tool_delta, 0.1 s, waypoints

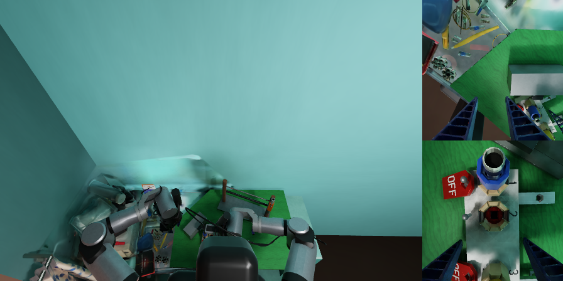R 19 1179 401, -34 94 6, 16 0 99, 84. L -206 1045 409, -3 100 2, 65 0 76, 39. Camera 1267, -1 71 71, 100 2 0

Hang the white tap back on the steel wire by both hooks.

R500500500500500500497 L500500500499500500501
